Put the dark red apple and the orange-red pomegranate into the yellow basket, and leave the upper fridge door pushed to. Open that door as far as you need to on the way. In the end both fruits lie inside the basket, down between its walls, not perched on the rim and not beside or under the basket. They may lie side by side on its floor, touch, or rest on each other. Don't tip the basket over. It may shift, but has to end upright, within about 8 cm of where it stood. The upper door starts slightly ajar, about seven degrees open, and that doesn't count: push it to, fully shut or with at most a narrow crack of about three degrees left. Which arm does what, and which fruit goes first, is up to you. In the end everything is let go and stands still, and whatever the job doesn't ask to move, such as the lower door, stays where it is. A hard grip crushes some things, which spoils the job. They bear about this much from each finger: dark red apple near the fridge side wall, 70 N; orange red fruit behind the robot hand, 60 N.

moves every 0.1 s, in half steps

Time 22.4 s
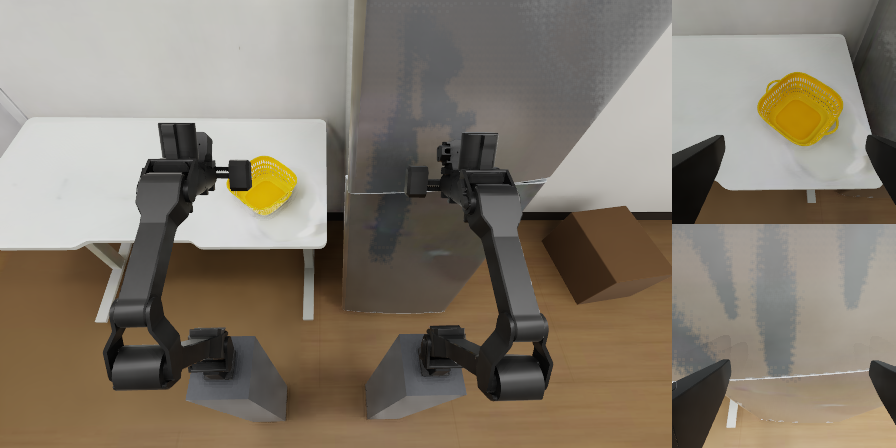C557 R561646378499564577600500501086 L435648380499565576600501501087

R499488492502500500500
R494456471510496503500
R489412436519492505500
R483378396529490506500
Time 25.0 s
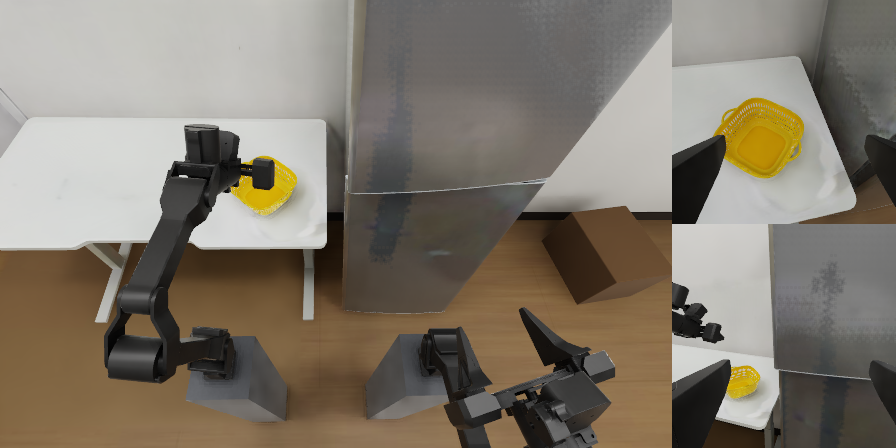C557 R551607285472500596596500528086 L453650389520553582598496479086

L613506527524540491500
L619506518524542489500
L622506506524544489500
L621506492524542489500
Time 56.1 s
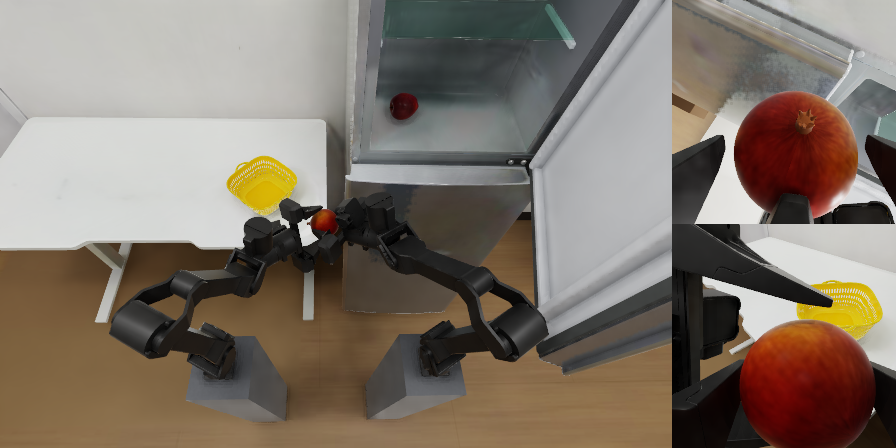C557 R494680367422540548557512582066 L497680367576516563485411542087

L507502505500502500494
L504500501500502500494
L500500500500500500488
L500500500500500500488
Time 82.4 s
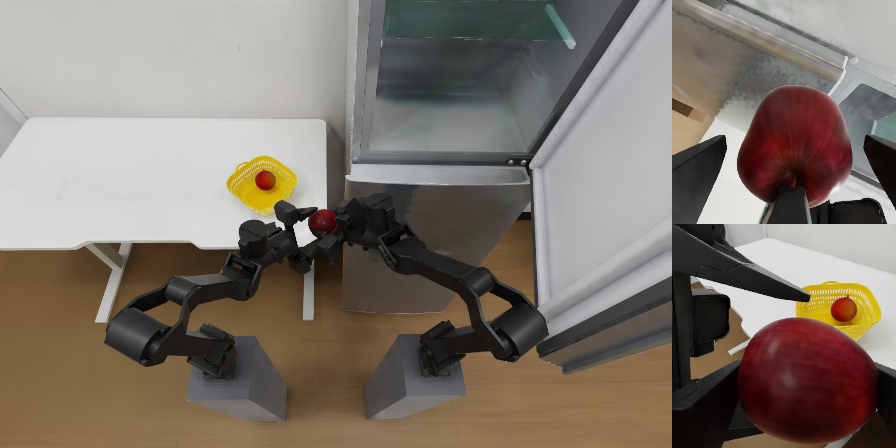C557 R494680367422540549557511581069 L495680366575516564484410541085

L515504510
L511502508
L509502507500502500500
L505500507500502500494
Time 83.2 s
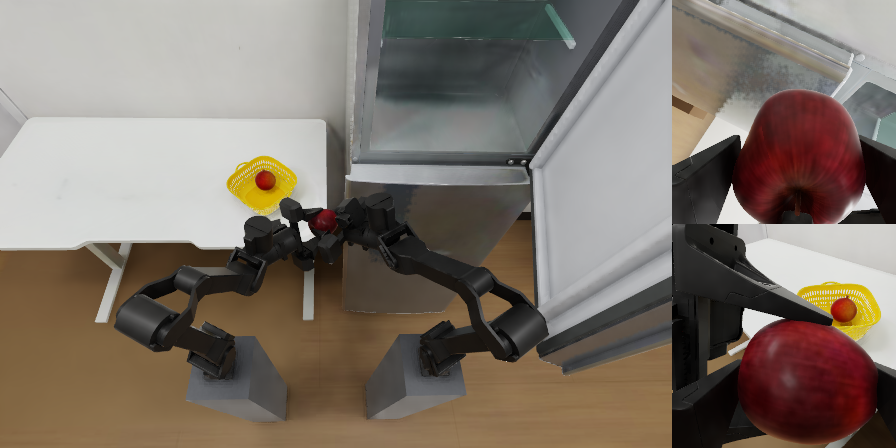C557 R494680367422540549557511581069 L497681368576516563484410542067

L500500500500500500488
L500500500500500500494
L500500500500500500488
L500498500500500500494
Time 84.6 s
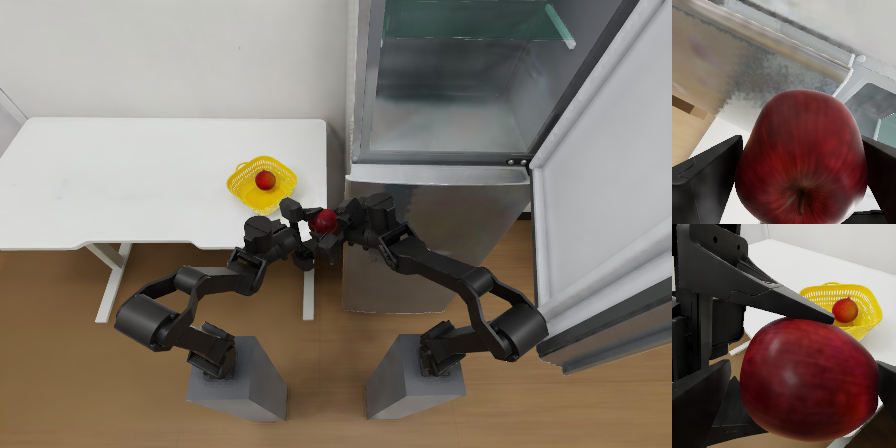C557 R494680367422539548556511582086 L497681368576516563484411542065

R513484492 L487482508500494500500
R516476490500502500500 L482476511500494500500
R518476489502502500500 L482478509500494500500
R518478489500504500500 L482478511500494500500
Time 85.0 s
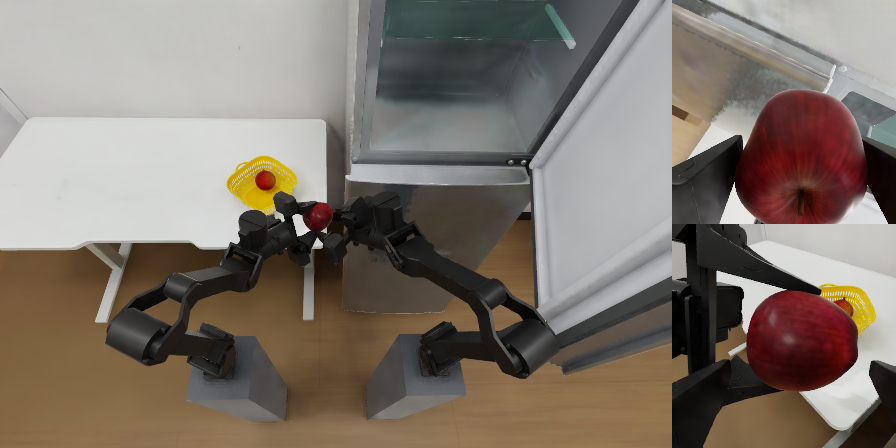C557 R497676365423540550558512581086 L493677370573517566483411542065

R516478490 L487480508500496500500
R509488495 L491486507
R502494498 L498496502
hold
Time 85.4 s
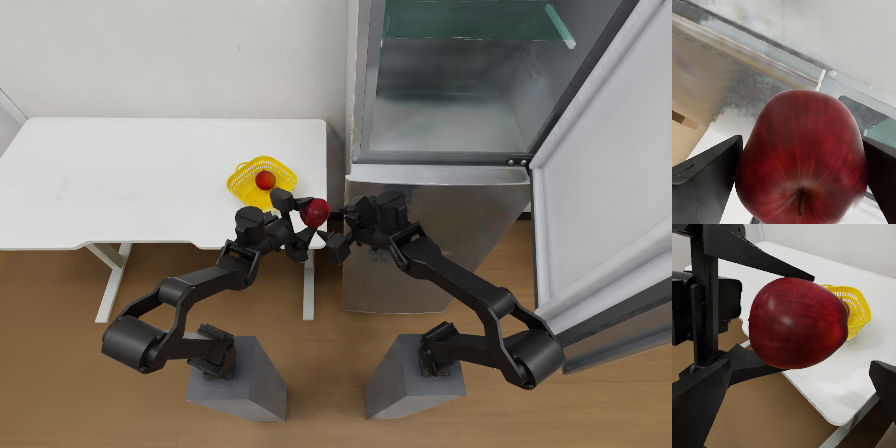C557 R499674364423540550559512580086 L492675371572517567482411541065

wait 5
L500500502
L498502512501498504500
L498504524502496510500
L496502540506494517500
L494506552505494523500
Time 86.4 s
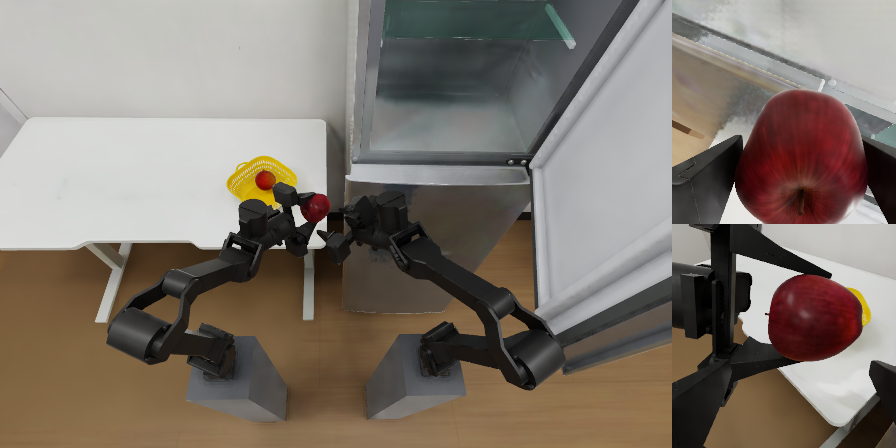C557 R499674364423540551559512580086 L491675377569521569489409539065

L491510559504494529500
L488512567505496533500
L487514575505496537500
L480518580504496541500
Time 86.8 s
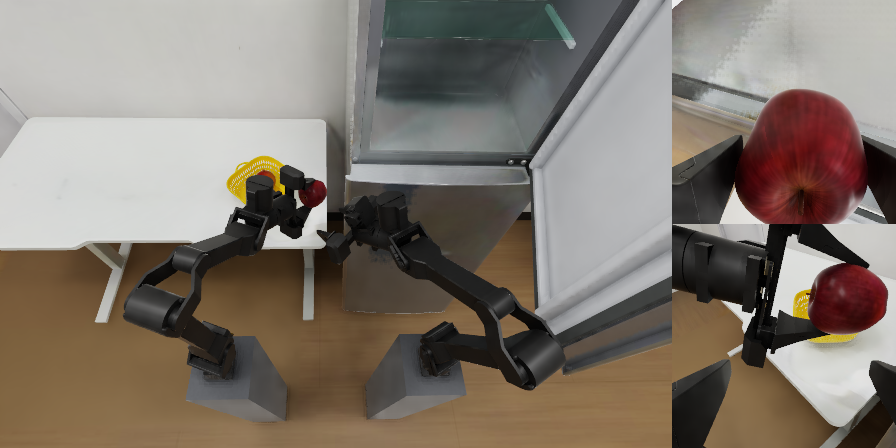C557 R499674364423540551559512580086 L489678391561534572510407536065

L478522582503498545500
L471526583503502549500
L467528582500504551500
L460532579498506550500
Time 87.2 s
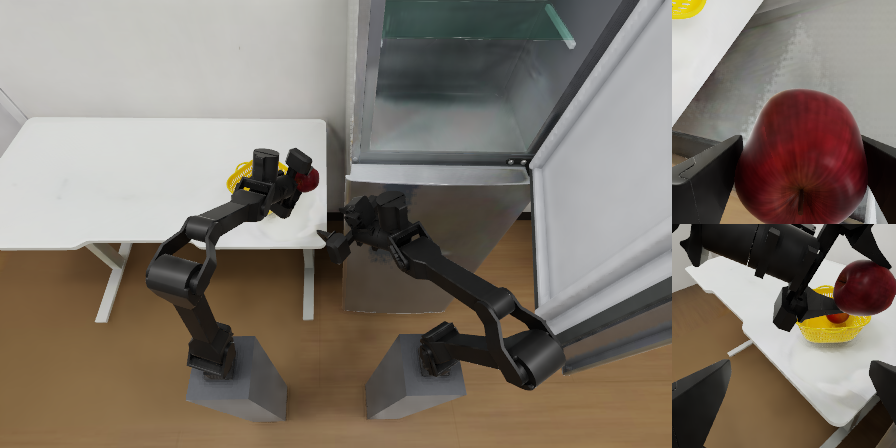C557 R499674364423540551559512580086 L483684407548552571541415534065

L456536574496508552500
L451540569494512554500
L448540563492516553500
L445542556488518551500
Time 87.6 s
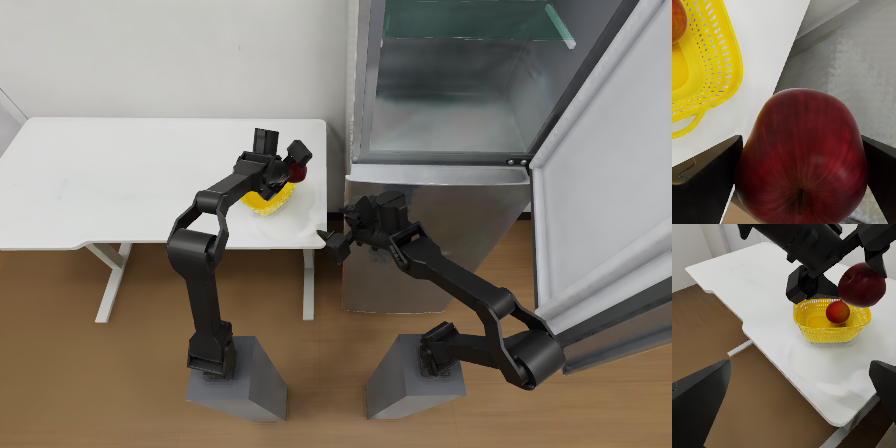C557 R499674364423540551559512580086 L473692420533570564571437532065

L442542550487520549500
L441542540485522546500
L441542531483524544500
L442538524484526540500
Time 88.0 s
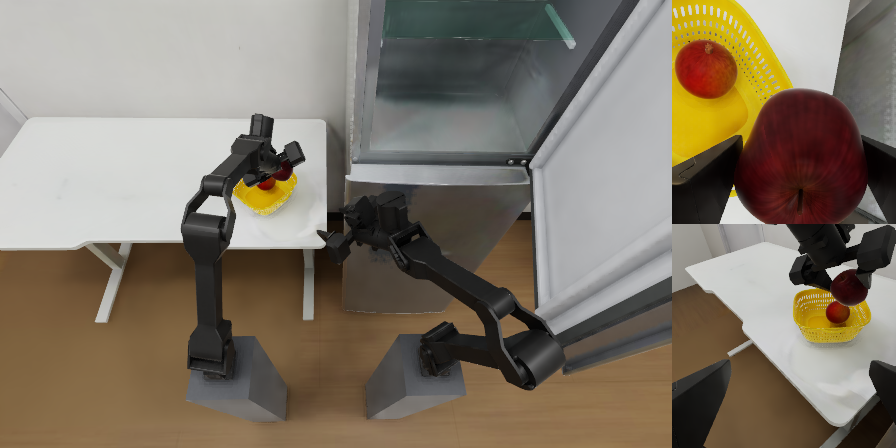C557 R499674364423540551559512580086 L462700428519584551591465523065

L443536516482526536500
L446536510481524532500
L451532505481524530500
L456530499484524526500
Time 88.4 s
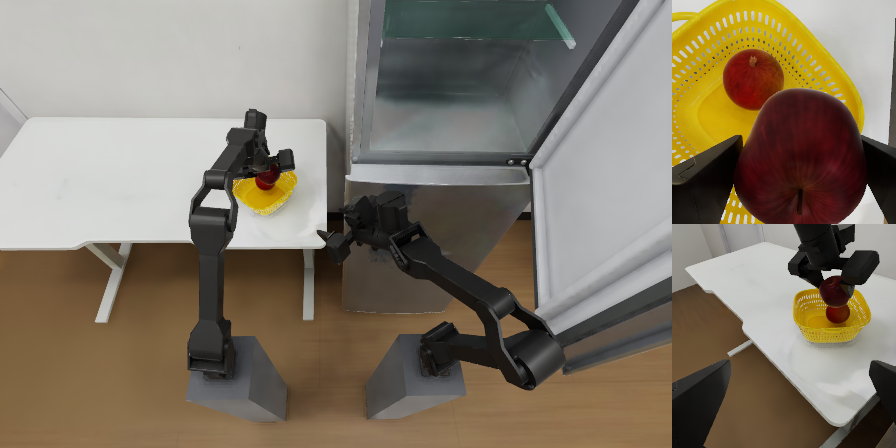C557 R499674364423540551559512580086 L451707429508592538599487509065

L458526496485522520500
L466520497487518516500
L472516496488514512500
L481512495491510509500
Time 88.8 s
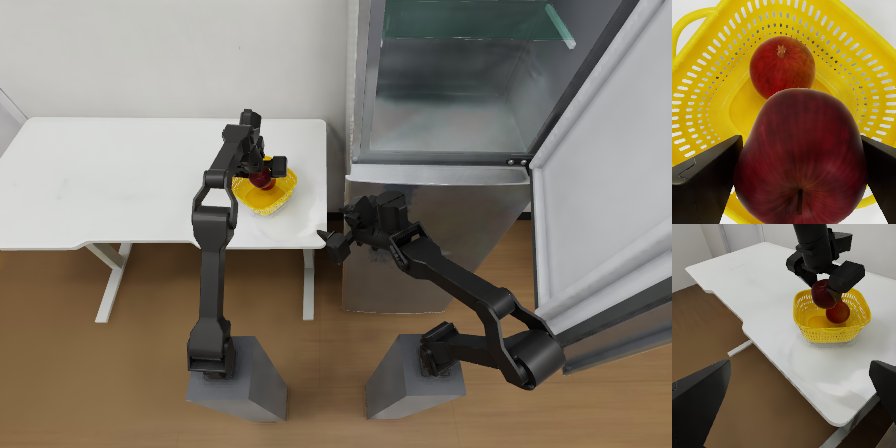C557 R499674364423540551559512580086 L445711429503596529600498497065

L488506496495506505500
L494502499
hold
hold
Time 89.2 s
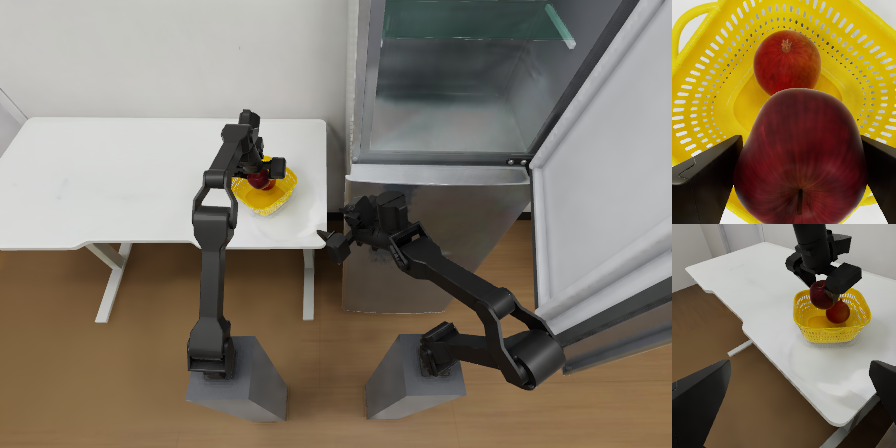C557 R499673364423540551559512580086 L444712428502596528600499496065

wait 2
L500512500
L500524500
L500532498
L500532500
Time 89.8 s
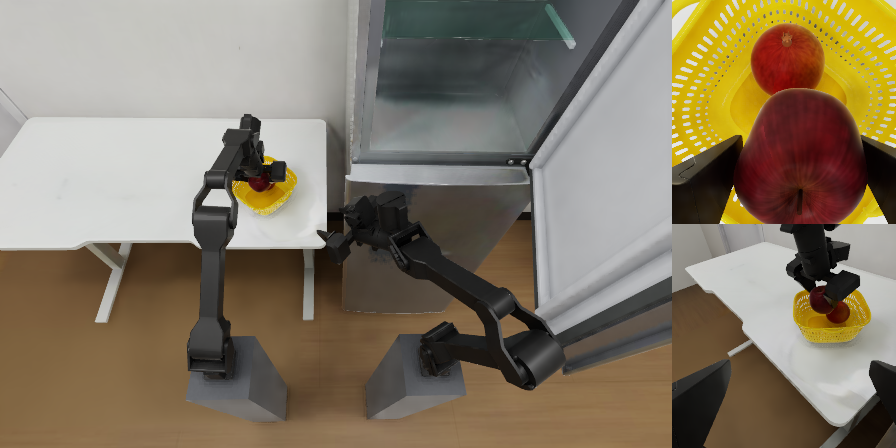C557 R499673364423540551559512580086 L444716428502596528600499496065

L500530502
L500530500
L500522500
L500522500
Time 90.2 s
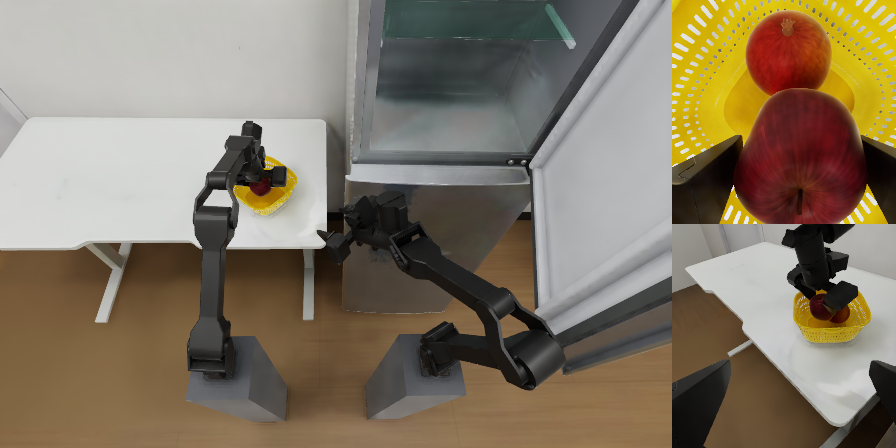C557 R499673364423540551559512580086 L444722428502596528600499496065

L500526500
L498530500
L500532498
L500530500
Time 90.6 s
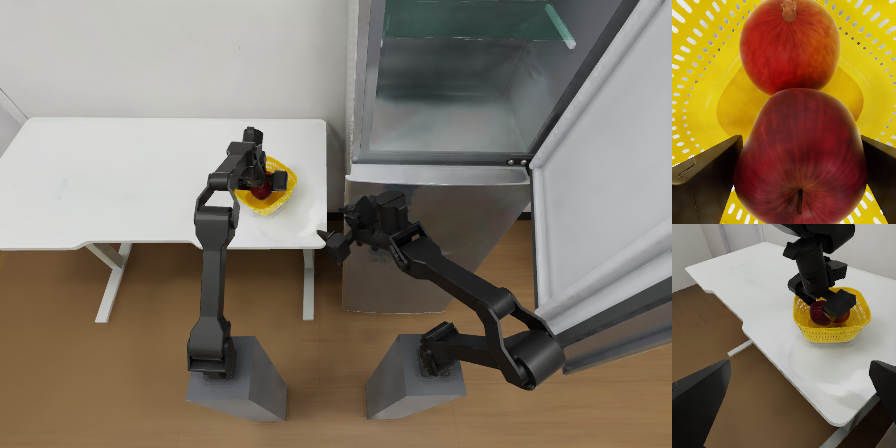C557 R499673364423540551559512580086 L444727428502596528600499496065

L498530500
L498524500
L500516500
L500512500
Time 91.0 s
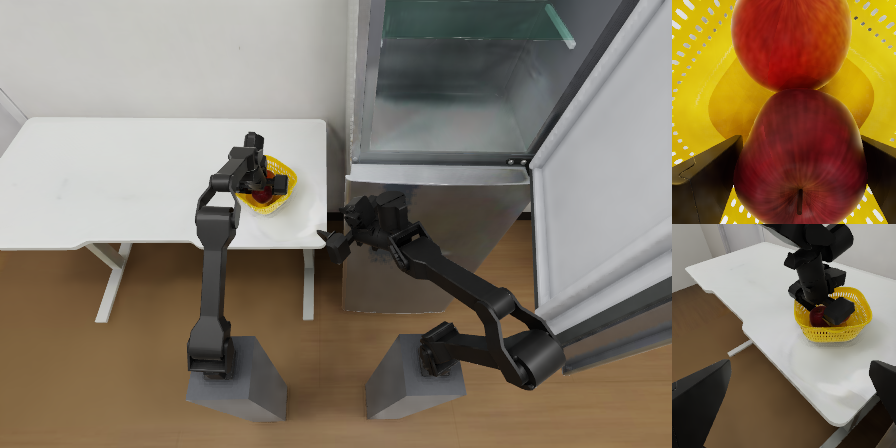C557 R499673364423540551559512580086 L444731428502596528600499496065

L500506500500500500514
L500502500500500500513
L500500500500500500508
hold
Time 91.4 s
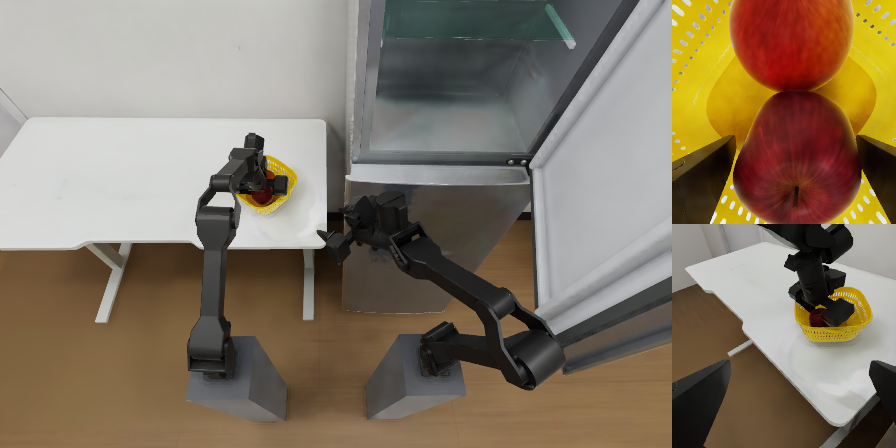C557 R499673364423540551559512580086 L444732428502596528600499496075

hold
hold
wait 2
L498488500
L500478498
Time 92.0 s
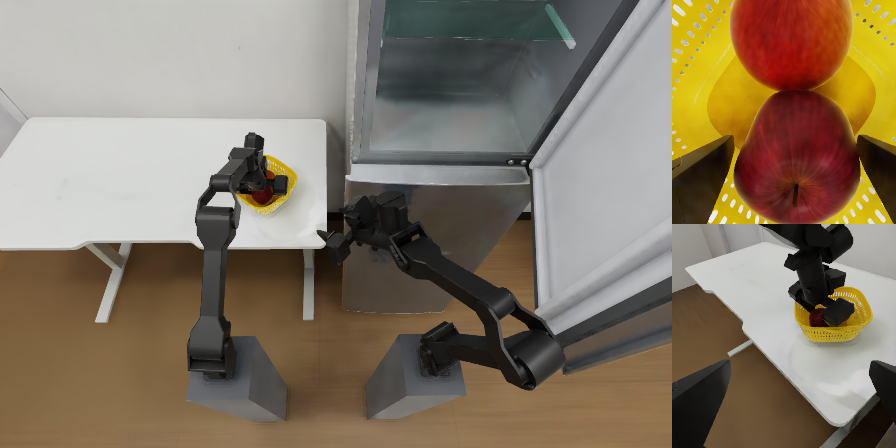C557 R499673364423540551559512580086 L444731428502596527600499496076

L500468500
L502476500
L500478498500500500511
L500474498500500500511
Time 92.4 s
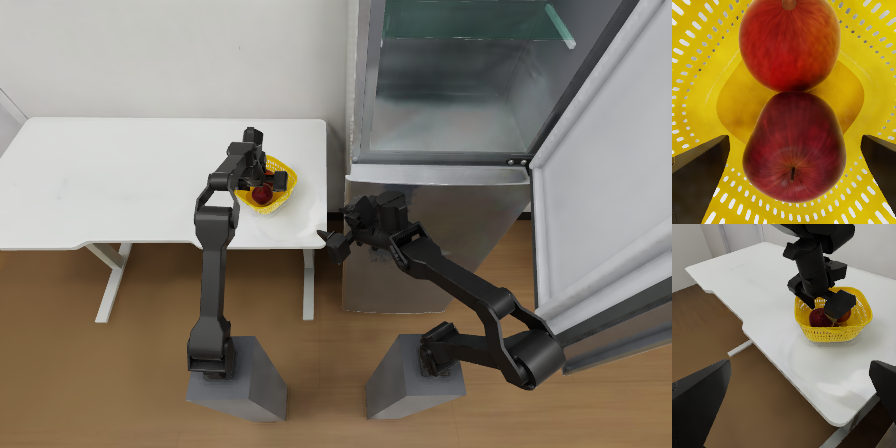C557 R499673364423540551559512580086 L444726428502596528600499496085

L500468500502500500505
L502470498
L500470498
L498470500502500500500
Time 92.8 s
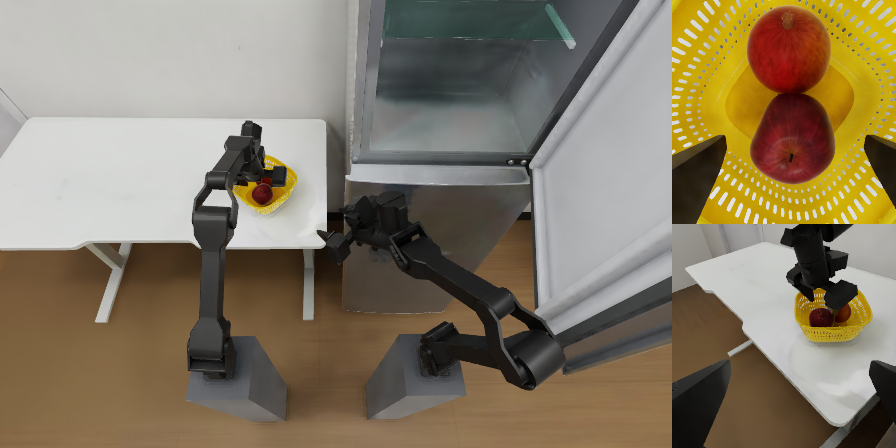C557 R499673364423540551559512580086 L444720428502596529600499496085

L500468500
L500472500
L500470498502500500500
L500470498
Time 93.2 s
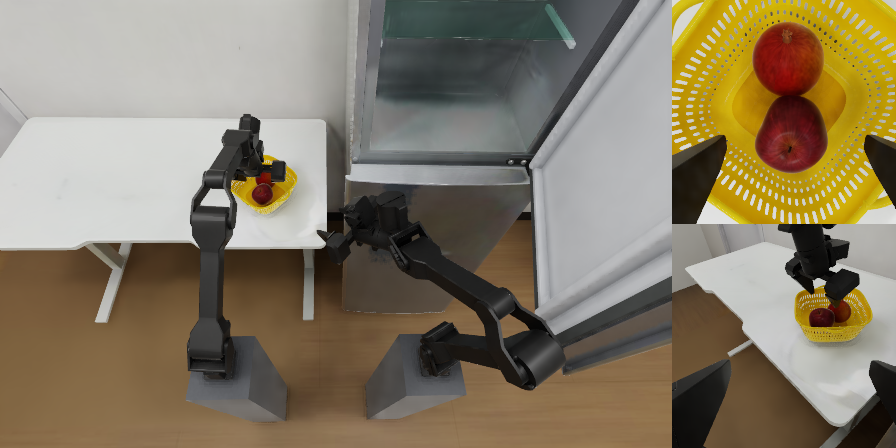C557 R499673364423540551559512580086 L444714428502595530600499496085

L500472498502500498500
L500470500
L502468500502500500500
L500468500
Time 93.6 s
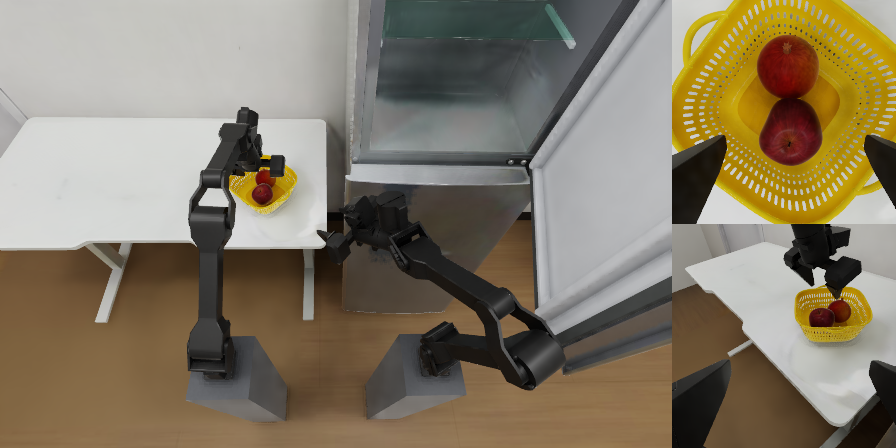C557 R499673364423540551559512580086 L444708428502595531600499496085

L502470498502500500500
L500470498
L500482500
L500494498
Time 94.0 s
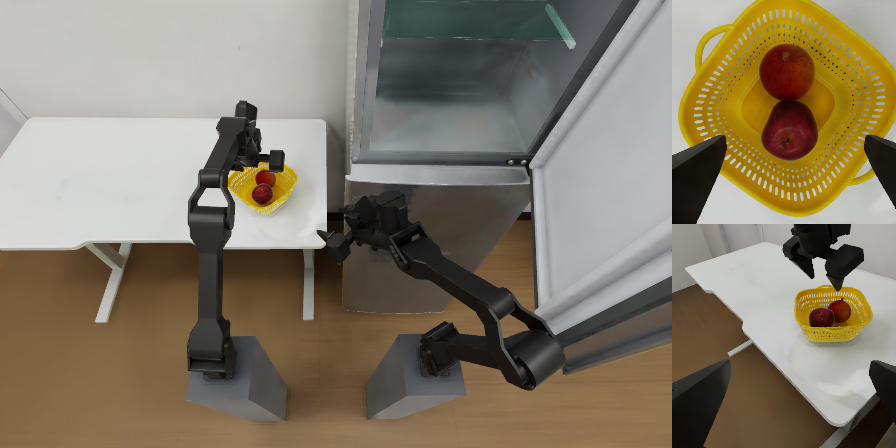C557 R499673364423540551559512580086 L444703428502595532600499496085

hold
hold
hold
hold
R500494500
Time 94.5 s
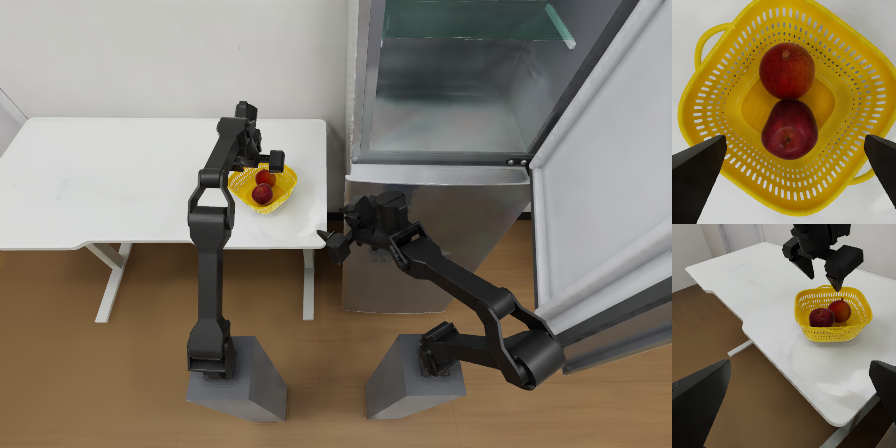C557 R499673364423540551559512580086 L444703428502595532600499496085

R501476504504502503500
R503450505508502503500
R508420503511504506500
R512394500513504508500
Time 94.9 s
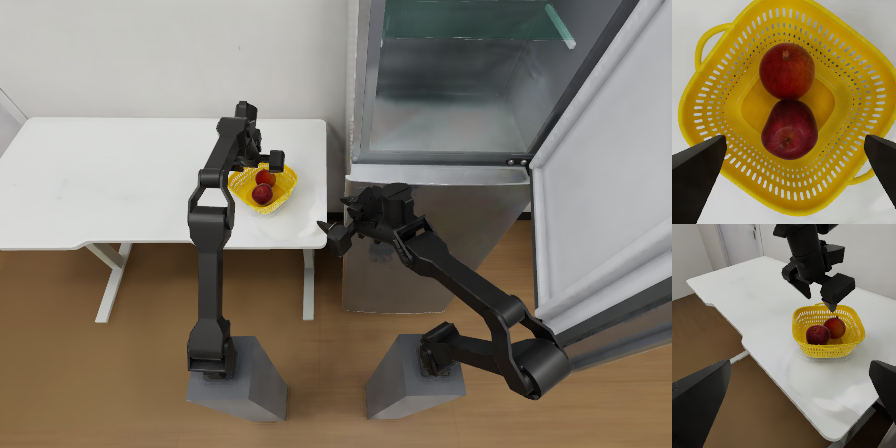C557 R500661365423534554560509580086 L444703428502595532600499496085

R520372491515506508500
R530354476517508509500
R541342458519508511500
R554334437520508513500
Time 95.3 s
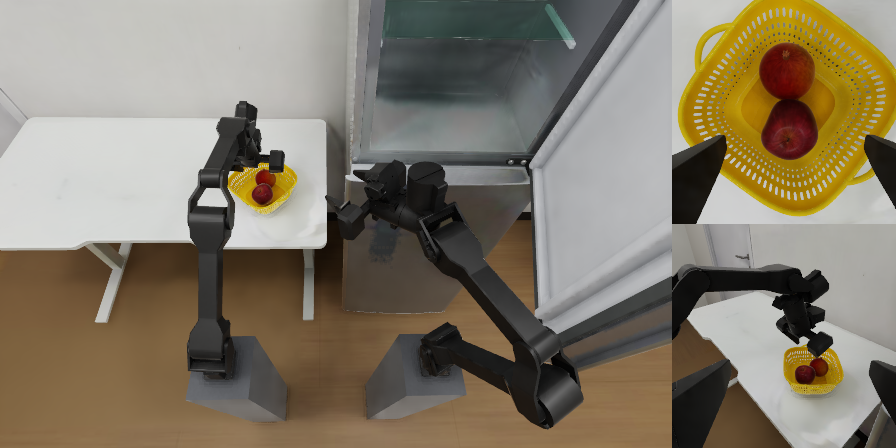C557 R506631360424522561563503577086 L444703428502595532600499496085

R566332413522508513500
R579338391524510514500
R591350368524510516500
R598368345524508516500
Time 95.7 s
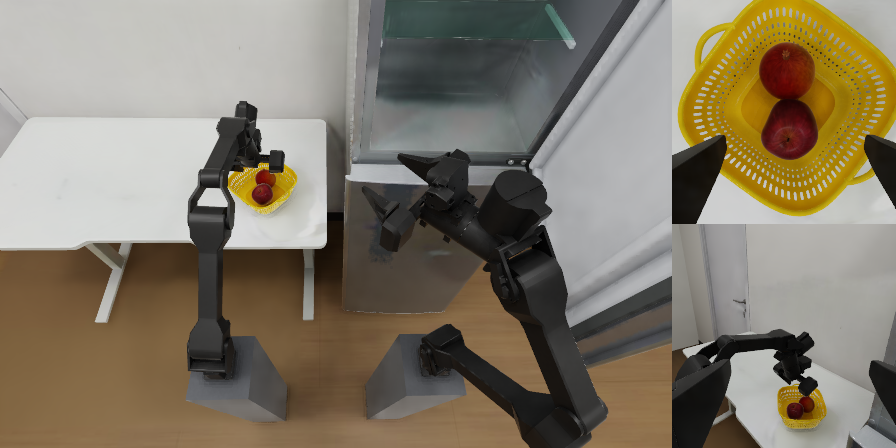C557 R522599337427503568568497573086 L444703428502595532600499496085

R603394327524508516500
R607422316524508514500
R606448308524508514500
R603478313522508513500
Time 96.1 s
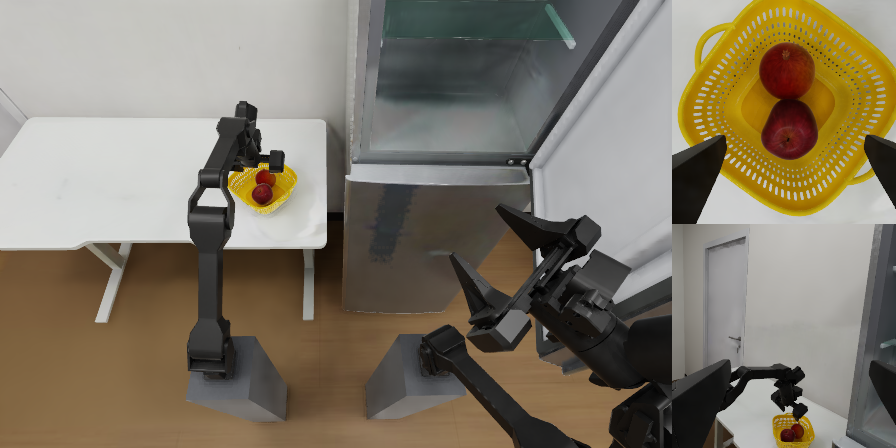C557 R541584303431484570572492569086 L444703428502595532600499496085

R596504318520508513500
R586524331520506513500
R575540350518506513500
R564550368517506511500
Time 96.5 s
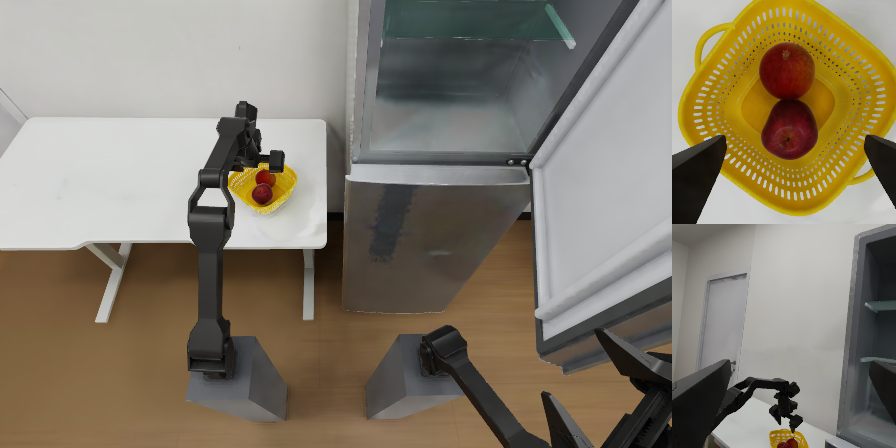C557 R559587268436467570576489564086 L444703428502595532600499496085

R553552393513504508500
R539548415511504508500
R527538441507502505500
R515522468
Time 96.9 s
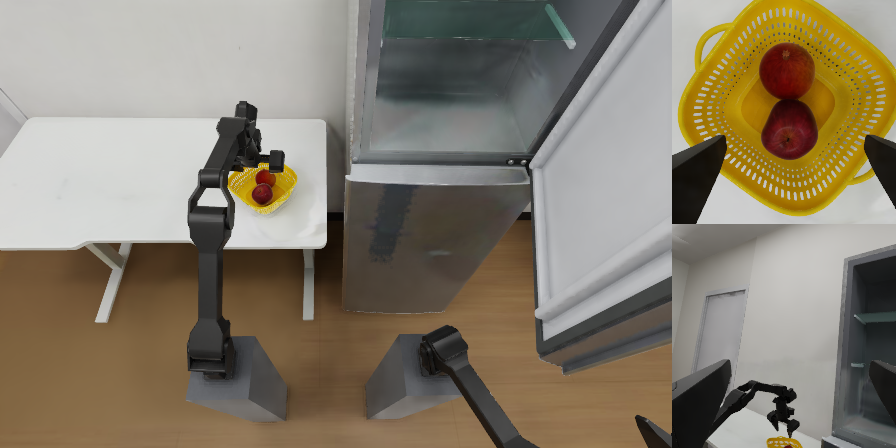C557 R568597249440457568578488561086 L444703428502595532600499496085

R506510487
hold
hold
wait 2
R507498507500504502500
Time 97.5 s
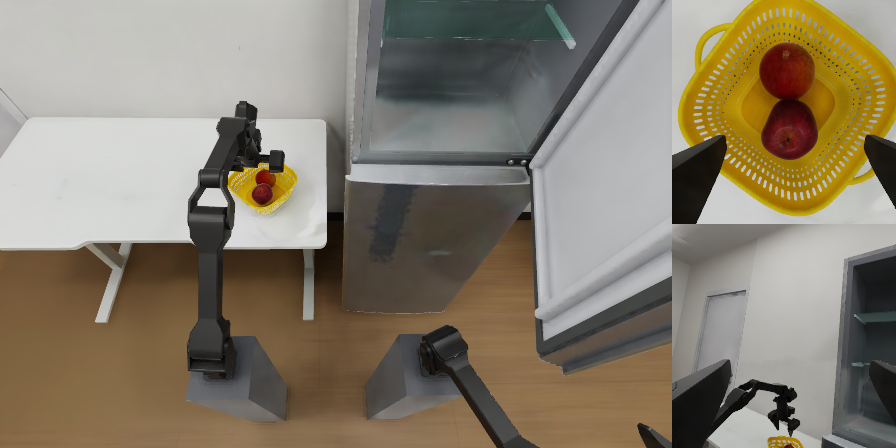C557 R569598248441457568579488561086 L444703428502595532600499496085

R528496518497512508500
R554496532494520513500
R578496544491526517500
R594500551489532521500
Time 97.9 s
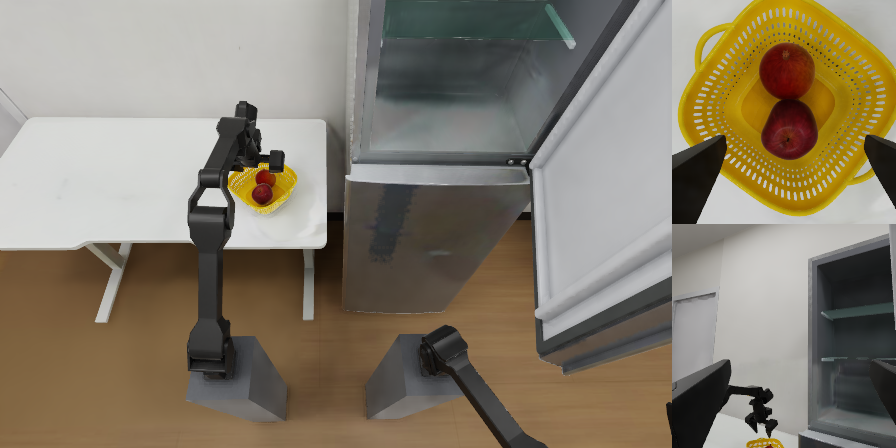C557 R581597255455456578587498549086 L444703428502595532600499496085

R601502552489536523500
R598506549489536521500
R589510542489530519500
R572508531492524515500
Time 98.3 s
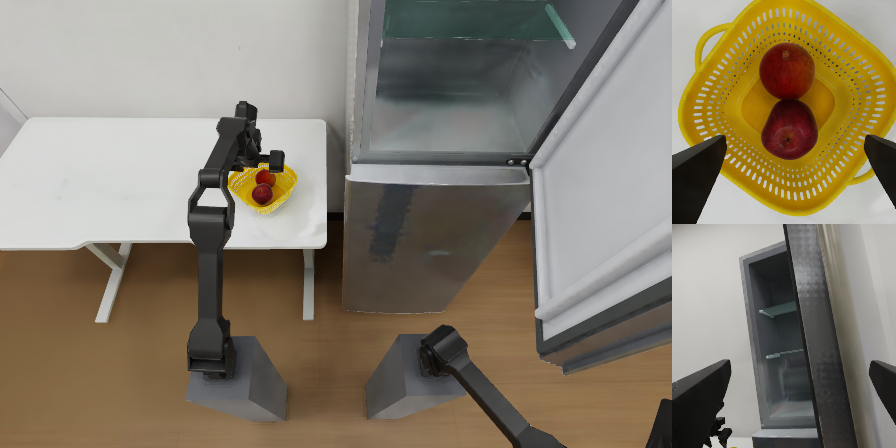C557 R599599265481458589595514528086 L444703428502595532600499496085

R546506519493516509500
R519504507497506504500
hold
hold
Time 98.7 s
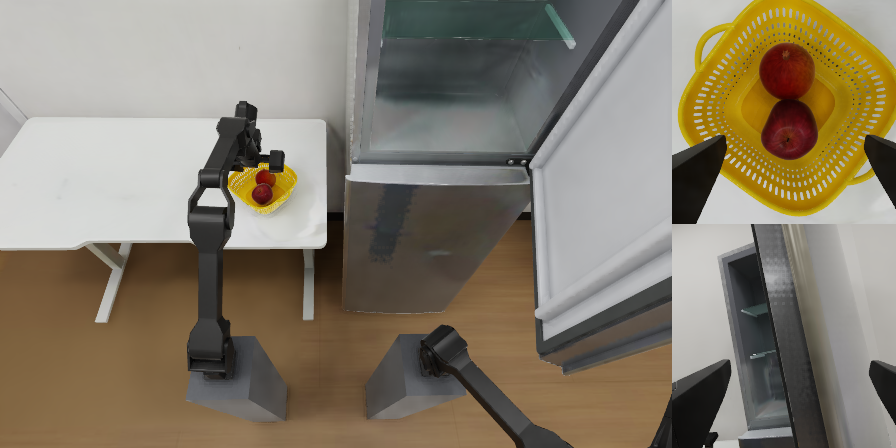C557 R604599266486459590596518523086 L444703428502595532600499496085

hold
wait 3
R502500512498494500500
R505500523498488500500
R506500529498484498500
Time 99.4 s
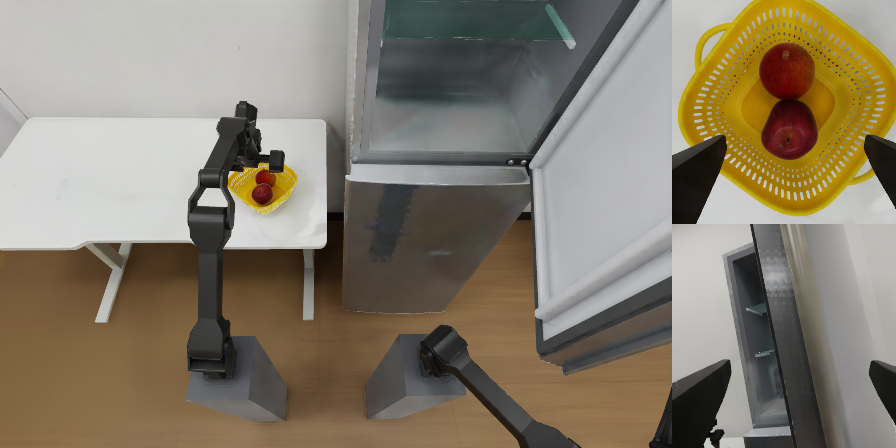C557 R604599269481460590594518528086 L444703428502595532600499496085

R504500527498486498500
R504500525498486498500
R504500529496486497500
R506500529498484498500
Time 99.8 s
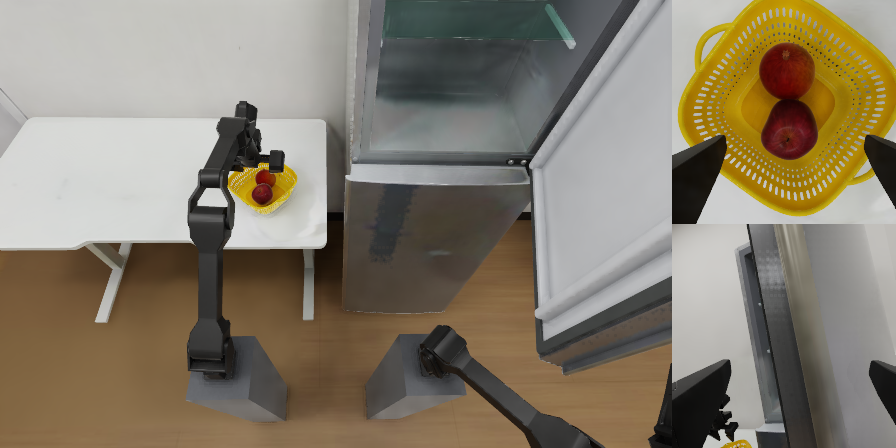C557 R605599275471462588591517537086 L444703428502595532600499496085

R504502525498486498500
R491502521498492498500
R479502517498496498500
R473502518499496496500
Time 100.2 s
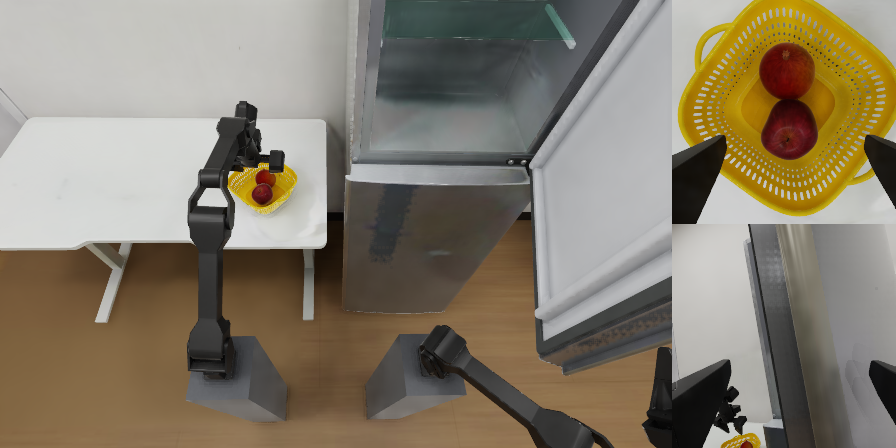C557 R603600279466463587589515542086 L444703428502595532600499496085

R473502516499494496500
R478502513
R474504508500494498500
R471504508501492496500
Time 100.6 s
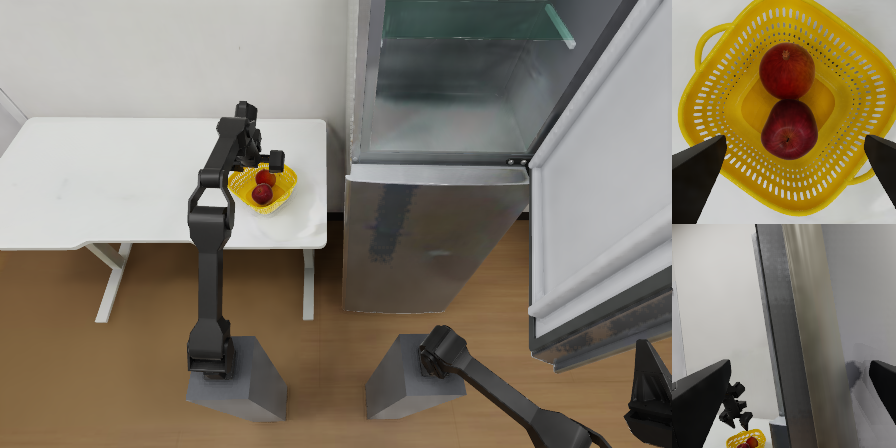C557 R598600281462464585588513545086 L444703428502595532600499496085

R469504505499490494500
R471506504499490494500
R469506505501488494500
R469506507501488494500
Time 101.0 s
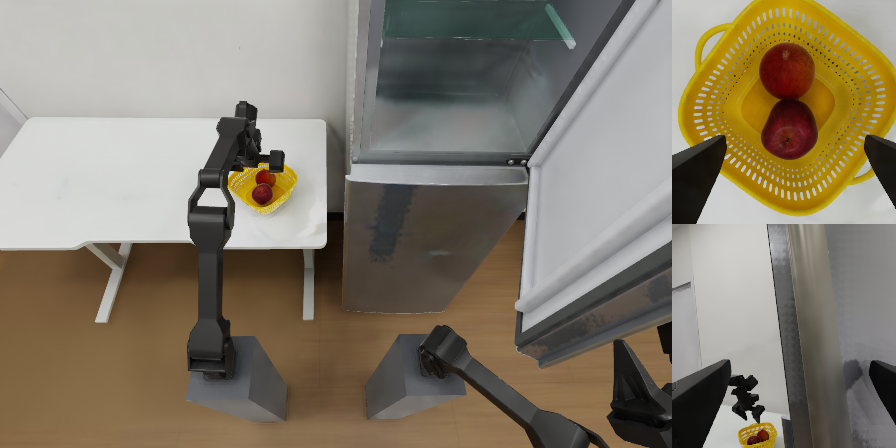C557 R592601282454466582585510552086 L444703428502595532600499496085

R475504504501492496500
R477504505499494496500
R475502506499492494500
R470504510499490494500
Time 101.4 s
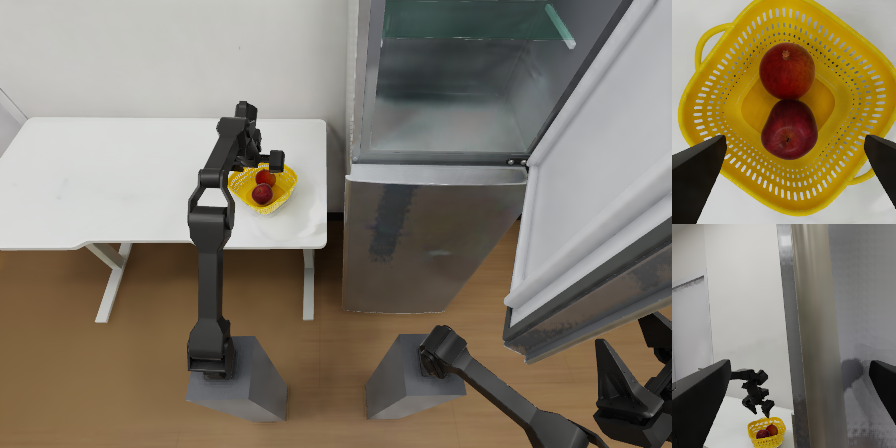C557 R587602283448468579582507556086 L444703428502595532600499496085

R468504509497490493500
R468504509497492493500
R470504510497492493500
R476504509499494496500
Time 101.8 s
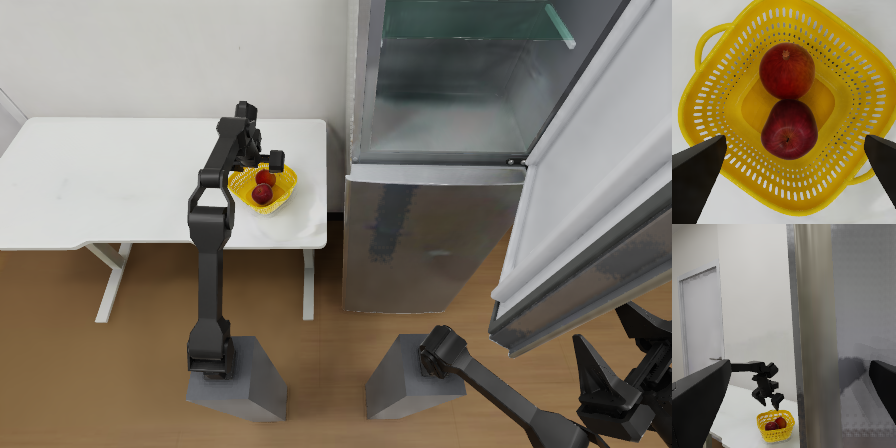C557 R581603285443472577579505561086 L444703428502595532600499496085

R476504509499494496500
R474504510499494496500
R472504512499494496500
R472504512499494496500
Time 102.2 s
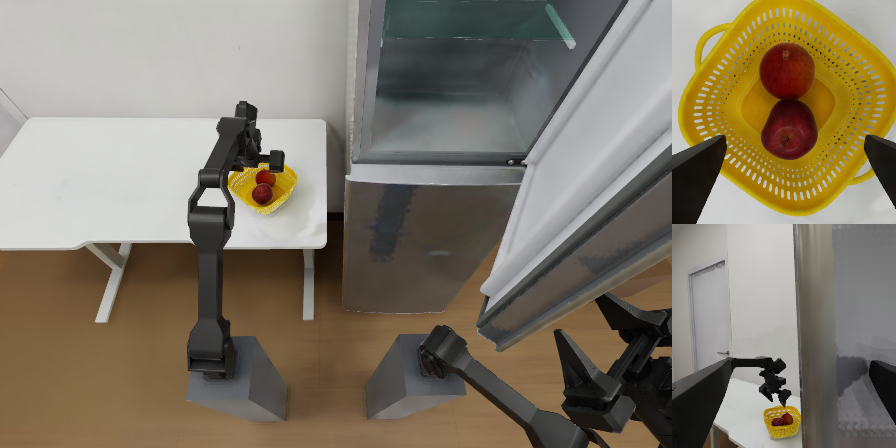C557 R576603287439474575577503564086 L444703428502595532600499496085

R472504512499494496500
R472504512499494496500
R474502510499494496500
R476504513
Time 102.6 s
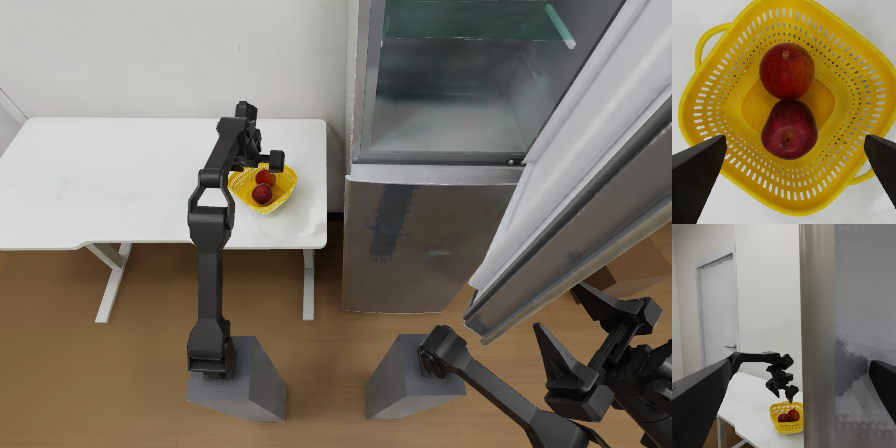C557 R571604290435476572574502567086 L444703428502595532600499496085

R476504515498496498500
R473504516
R474502514500496498500
R474502514500494498500
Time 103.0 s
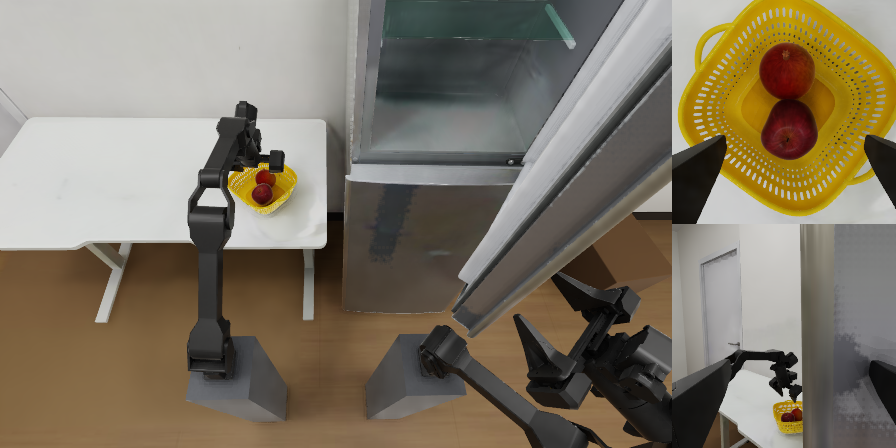C557 R566605292434478572573501568086 L444703428502595532600499496085

R474504514498494498500
R478504515
R477502517498498498500
R475502516
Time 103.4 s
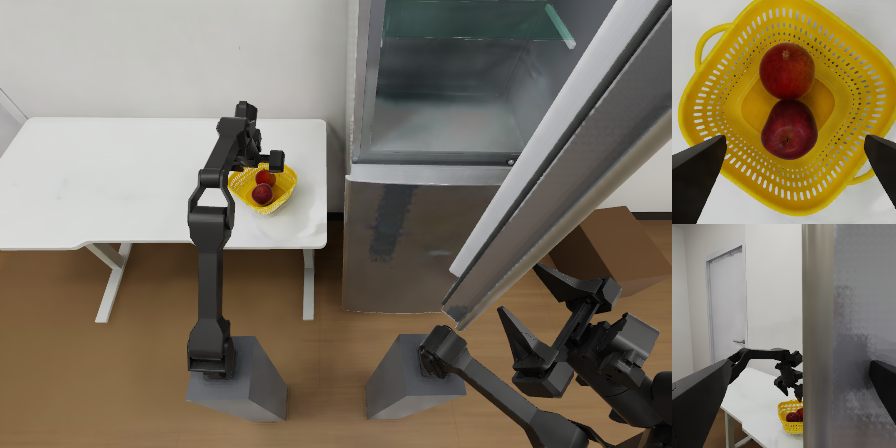C557 R561605296431479570571501570086 L444703428502595532600499496085

R473504518500496498500
R475504518
R475504518
R475504518498498498500
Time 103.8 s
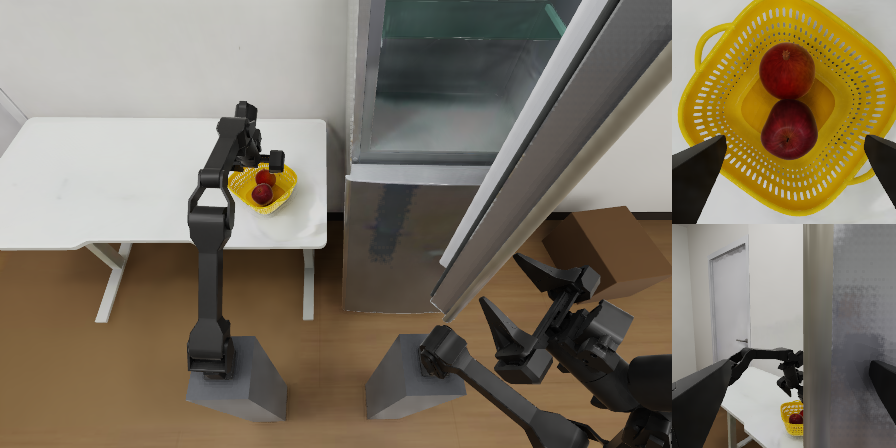C557 R556606299430480568570500572086 L444703428502595532600499496085

R475502516
R477502519
R477502521498498498500
R477504521497498495500
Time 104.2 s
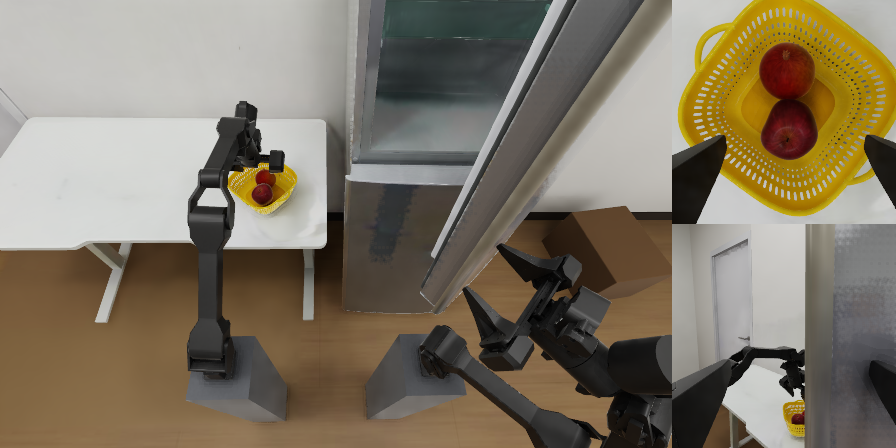C557 R551606303428482567569500573086 L444703428502595532600499496085

R477504519
R477502521
R477502521498500498500
R477502521
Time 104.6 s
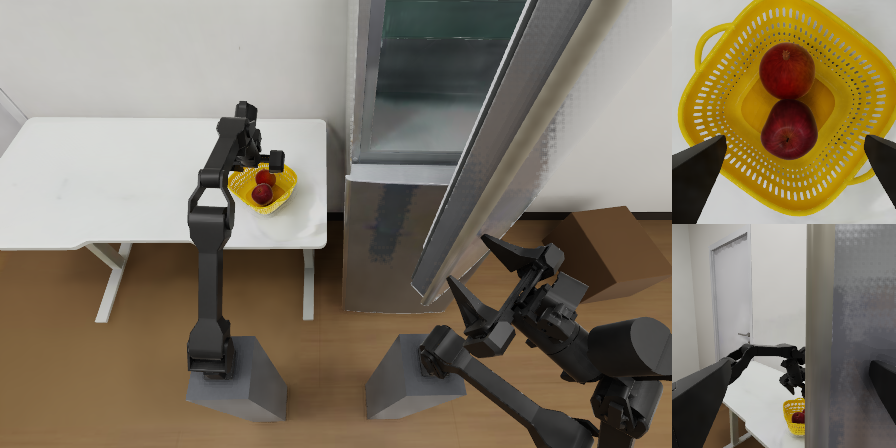C557 R547606307428483568569500573086 L444703428502595532600499496085

R486502512
R486502514496500497500
R483502518
R478502523
